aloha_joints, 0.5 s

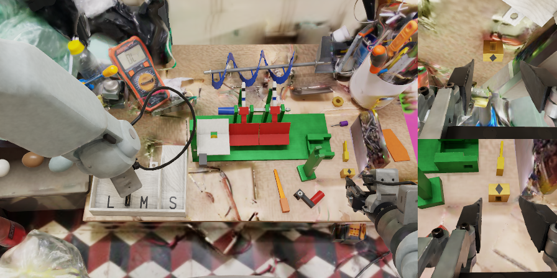R joints -2 29 -97 108 86 27 46, 386 -282 60, 70 1 -71, 1 -100 0, 36. L joints -36 -70 132 -98 -1 35 22, 467 286 64, 43 25 -87, -50 86 0, 47. Camera 103 46 844, 44 1 -90, 1 -100 -1
[-0.633, -1.220, 2.312, -1.703, -0.016, 0.615, 0.376, 0.50, -0.033, 0.514, -1.688, 1.882, 1.505, 0.470, 0.802, 0.39]

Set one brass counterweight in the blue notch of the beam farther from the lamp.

[-0.632, -1.220, 2.313, -1.701, -0.016, 0.617, 0.373, 0.51, -0.047, 0.556, -1.672, 1.814, 1.535, 0.471, 0.776, 0.40]
